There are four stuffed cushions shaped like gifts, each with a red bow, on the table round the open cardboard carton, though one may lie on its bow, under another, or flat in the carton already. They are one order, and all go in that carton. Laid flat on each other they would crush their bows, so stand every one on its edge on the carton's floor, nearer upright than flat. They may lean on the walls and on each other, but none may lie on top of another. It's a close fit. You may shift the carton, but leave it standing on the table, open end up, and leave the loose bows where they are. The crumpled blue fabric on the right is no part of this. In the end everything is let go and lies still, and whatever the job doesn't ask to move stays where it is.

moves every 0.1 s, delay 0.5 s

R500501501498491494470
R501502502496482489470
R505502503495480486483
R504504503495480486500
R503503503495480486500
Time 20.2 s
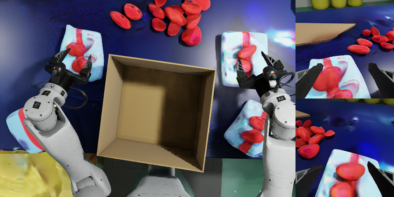C593 R571734281479560577597501526082e586714153 L425732284526557578595498470083e436727166

R504503502495480486500e530457524
R504501503496480486500e524460525
R505502502495480486500
R504501503495480486500
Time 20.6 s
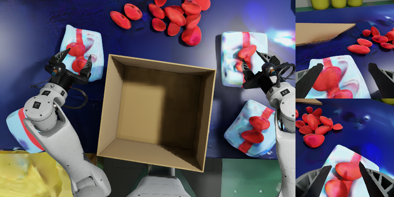C593 R570735281470567568586489549053e599703158 L425732284526557578595498470083e436727166

R504499504496480486500
R503498504497480486500
R503498505497480487500
R501498505496480487500
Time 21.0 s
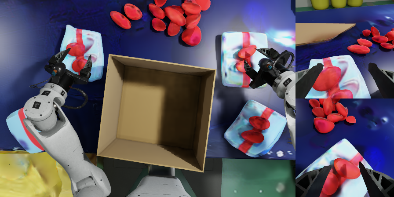C593 R571736282466577553563477574053e609688168 L425732284526557578595498470083e436727166

R501498505496480487500
R501497505496480487500
R503498505496481487500
R502499505496480488500e495489524
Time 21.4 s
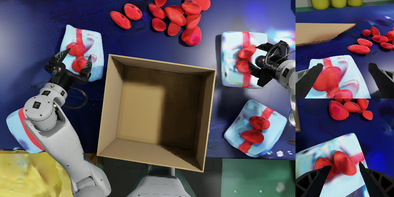C593 R572736282469587538532471590053e610683179 L425732284526557578595498470083e436727166

R502499505496480487500e495486523
R504499504496480486500
R502499504496480487500
R501500503498489493500
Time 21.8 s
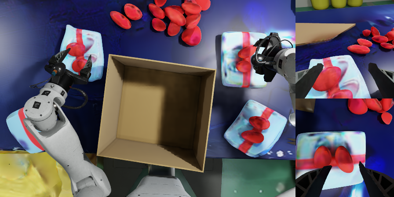C593 R573737283478594524497474597053e607682190 L425732284526557578595498470083e436727166

R500499502e500493504
Re502494501
R502499501
hold
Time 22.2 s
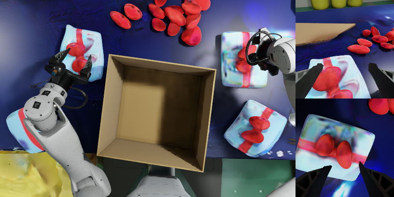C593 R575737284491599514463484592053e604679199 L425732284526557578595498470083e436727166

hold
hold
hold
R499516503 L482480498503502507488
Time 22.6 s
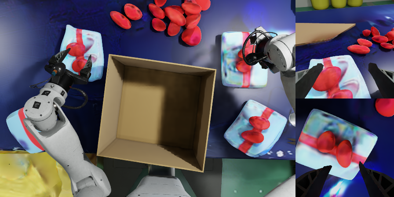C593 R574737284494599513457486589053e603678201 L425732284526557578595498470083e436727166

R497533506 L464461497507503515488
R496539503 L453451497509503519493
R498534502e496502505 L455452496508504518500
R499527501e498498505 L460450496508504518500
R501521501 L465448497508505518500
R500511500499500500460 L473445497508506519500
R500506498499500500460 L477443497508506519500
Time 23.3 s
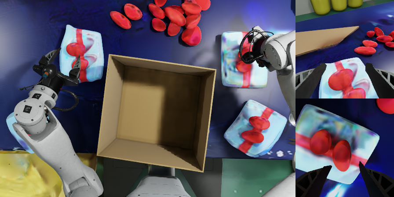C593 R574744287494599514458485589053e601679202 L416722283521555581594512467072e428725166

R500503498500500500461 L487441496508508519500
R500502498500500500462e503493500 L492440496508509520500e458465501
R500475498499501502463e506483500 L501438496508510520500e456460499
R500448498497503504463 L507441495506510521500
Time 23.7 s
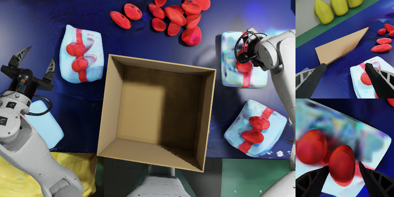C593 R573754288494599513458486589046e600680204 L401702281513551585584539463072e412718167

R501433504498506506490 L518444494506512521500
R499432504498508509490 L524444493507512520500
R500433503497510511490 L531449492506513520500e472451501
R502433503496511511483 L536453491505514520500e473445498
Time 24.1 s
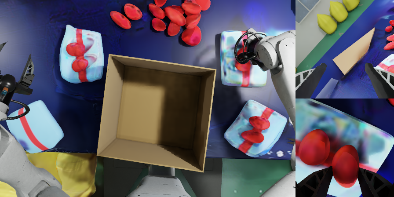C593 R573755287494599513458485590038e600679204 L397681279511546588568561460072e399709169

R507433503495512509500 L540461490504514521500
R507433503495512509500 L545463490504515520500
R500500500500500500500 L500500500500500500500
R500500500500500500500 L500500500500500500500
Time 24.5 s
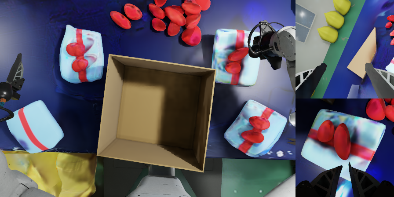C593 R572728286483598507468488594009e602668205 L405656277514542590536582456072e385691172

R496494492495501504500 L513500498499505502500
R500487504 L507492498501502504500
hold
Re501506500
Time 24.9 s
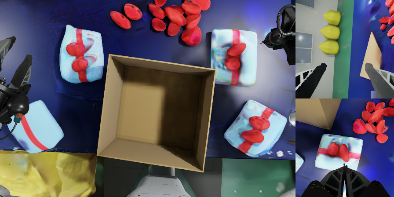C593 R571705287469595504483491598000e602647207 L419642274520542588508589456072e377672172

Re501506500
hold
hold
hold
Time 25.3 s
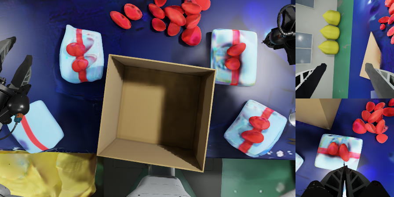C593 R571705286468595502483492598000e602646207 L421642274522543588506589455072e377672172

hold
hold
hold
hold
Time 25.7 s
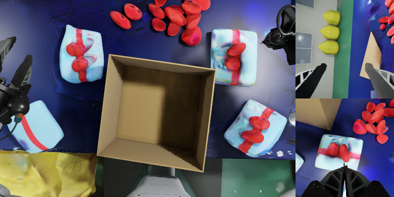C593 R570705286468595501483493598000e602647207 L421642274522543588506589455072e377672172

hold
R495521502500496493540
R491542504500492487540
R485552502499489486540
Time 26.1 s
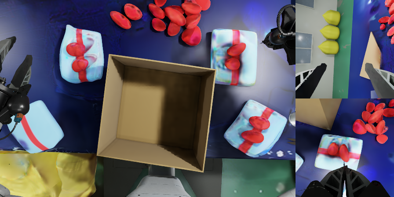C593 R571705286468595502483492598000e602647207 L421642274522543588506589455072e377672172

R487552502500489486522
R487552502500489485509
R486551501499489485500e480504522
R490530499499494492500e486500514
R498509498499498497500
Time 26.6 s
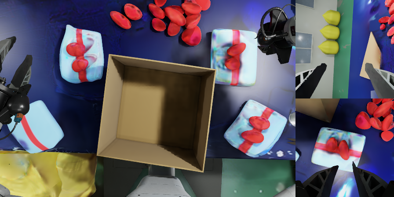C593 R569713287477597501477493597030e600648209 L421642274522543588506589455072e377672172

R502499502
hold
hold
hold
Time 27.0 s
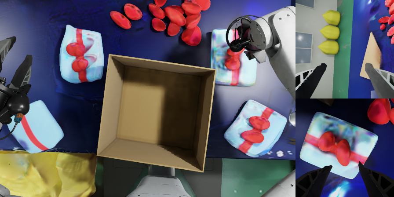C593 R564734289498600501462498592052e594651216 L421642274522543588506589455072e377672172

hold
R500516501
R499533502
R500539499
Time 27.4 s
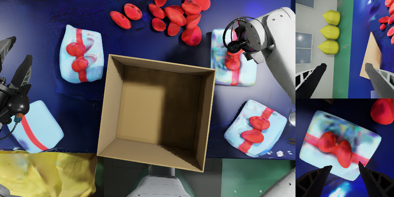C593 R564736288500600500460500592052e593651218 L421642274522543588506589455072e377672172

R501534499
R501527499
R501522499
R501513498500500500460
R501507497500500500460
R501503498500500500461
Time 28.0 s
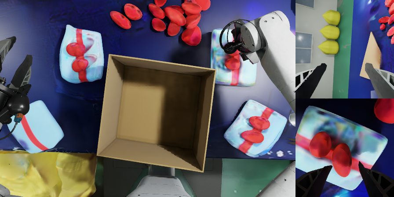C593 R563747289500600501460500592052e591655219 L421642274522543588506589455072e377672172

R501502498500500500463
R501502498500500500464
R501502498499500500464
R501502498
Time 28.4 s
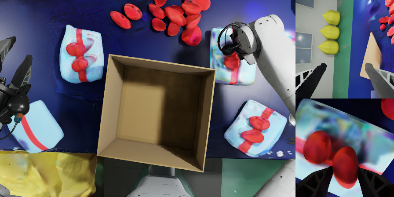C593 R563754289500600500460500592039e589658220 L421642274522543588506589455072e377672172

R500502499
R500502499
R500502499
hold
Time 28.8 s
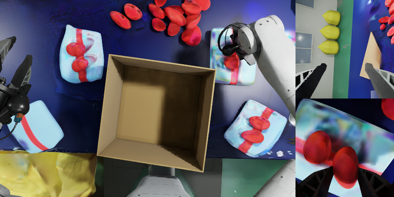C593 R563755289500600501460499592036e590658220 L421642274522543588506589455072e377672172

hold
R500474499502498501490 L514498502499507507511
R500447499504495502490 L529496505498515514511
R499431505509491503490 L532494506498516518507
R497430506512487504490 L531494506497515518500
R498430504513485505490 L529496502497516519500
R498430504514484506490 L526499499496515520500
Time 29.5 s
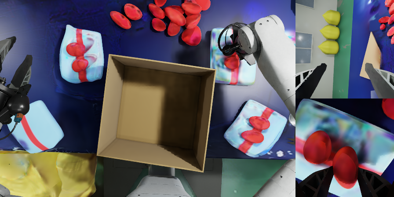C593 R564754288500600500459500591036e591657219 L422642274523544587503589454074e377668172

R498430504515484506490 L525499493496515519500
R498430503515484506490 L525498489497516518500
R498430503515484506490 L522499482497517518500
R499430503514484506490 L520499476497517518500
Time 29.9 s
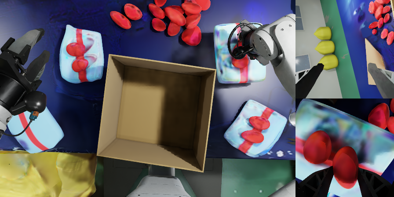C593 R564729288494599511447488584036e599649210 L437638276533553578472585455081e376642168

R499430503514484505490 L520497473498517517500
R500429504515485505490 L519497471498517517500
R497433502515485506490 L519497470497516517500
R494438500515485506490 L519497471497516518500
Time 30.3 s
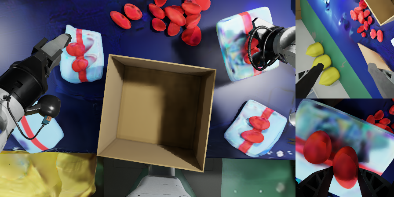C593 R563702289480594526431468564036e607644199 L448638272535566566441570461081e383622167

R484449495515484506490 L519497471498517518500
R476458490514484506490 L519497471498517517500
R463474483513484506490 L518497471498517517500
R453483480514484506490 L518497472498517518500e528475492
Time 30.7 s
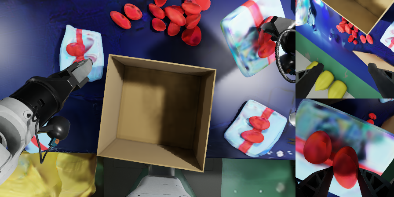C593 R562675289465586536421452538036e609641193 L456637261532578554417551476081e389613167

R446495475514483505490 L511498484499510510500e521482491
R442500472514483505490e506520492 L502498497500502503500
R440503470513482505490e504519496
R439503470513482505490
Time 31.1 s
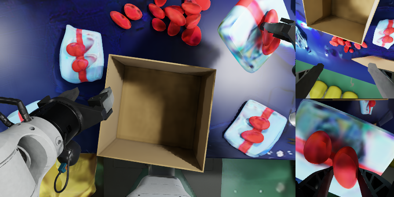C593 R554657286448574542421439509036e611641190 L464635248524587543404527497081e397604167

R440503471512483505490
R441503471512483505490 Le504497495
R441503471513483505490 Le505496494
R440503470513483505490
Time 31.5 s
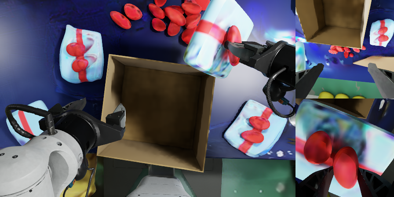C593 R535655277434562542427434481036e613646186 L468635243518591538402516509081e403598165

R440503469513483505490
R440503469513482505490
R465502481507489503490e492510520
R490500493501497501490e497508508
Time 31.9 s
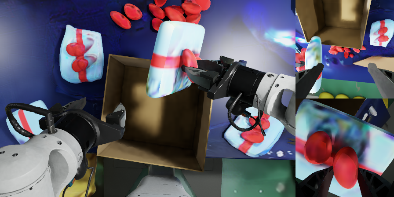C593 R508656264418546533443436449036e613651187 L468635243518591538402516509081e404598165

R500497501
R499497500
R499498499
R499498499
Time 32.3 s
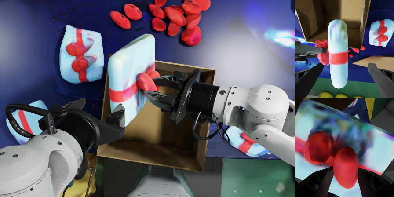C593 R485657251408535520462443427036e610653195 L468635243518591538402516509081e404598164

hold
hold
hold
hold
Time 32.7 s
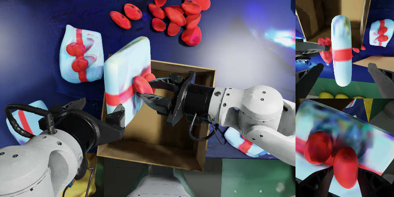C593 R484657251408534519463443426036e609655197 L468635243518591538402516509081e404598164

L503513506
L506526512
L505533512
L505532510
L504527508498500501490
L504523507498500501490
L502515505499500500460e496504512
L501508501500500500460e495505509
L503503499500500499460
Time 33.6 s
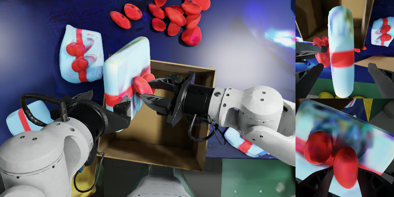C593 R484657251408534519463443426036e609655197 L470642247518590539402516509081e404598167

L502502499499500500460
L502502499499501500460
L502502499499501500460
L502502499
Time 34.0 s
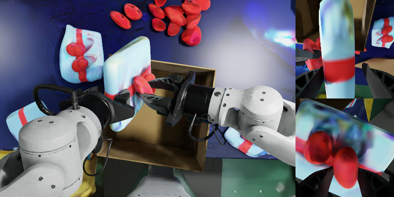C593 R484657251408535520463444426036e609655197 L471651251517591538401515508059e403599172

R500498499500499501517 L502502499
R500498499500499501517 L502501499
R501498498500500500514 L502501499
R503501499
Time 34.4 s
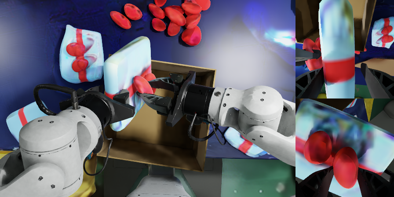C593 R484658251408535520463444426036e609655197 L471651251517591538401515508057e402599172

R509497498
R515495497
R524492495 L507500479495500506490
R530491494 L515500458488500513490e534476493
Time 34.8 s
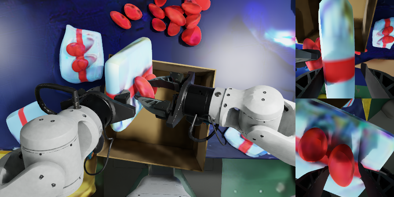C593 R484656250407533518465443426050e609655197 L471651250517591537402515508057e403599173

R540498493495508500506 L519498454488502515490
R548507490490515500506 L517501457489502515490
R550514487488519498500 L511509466490501513490
R548516487487520498500 L507517474492501511490
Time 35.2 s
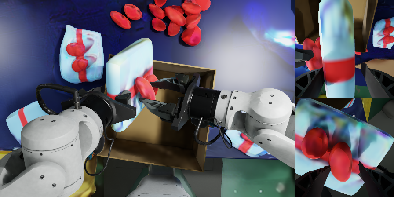C593 R488654249408534518464443426052e611655192 L472652248516592535401514508057e404598172

R547518486487520499500 L499529484493501508490e521492498
R548518486486520499500 L494538491494501507490e516495502
R548518486485521499500 L486544500496499506490
R548519487486521499500 L485550504496500504490
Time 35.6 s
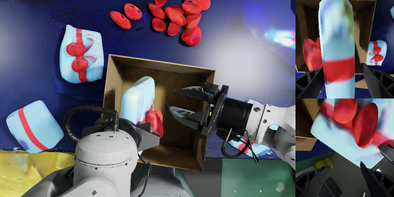C593 R505654245411536527455435438057e616655173 L479653230498599516400496508057e418590171

R548519486486521499500 L483553504496500503490
R548519485485521499500e471481450 L483553503495500503490
R529512492491512498500e481484472 L490531501496500502490
R510507498497503498500 L497510498
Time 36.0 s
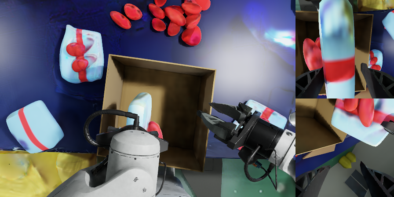C593 R524660239422544543441426468057e615655147 L479666225487599507401487511057e426587172

R503503500
R503502500
R503501500
R503501500
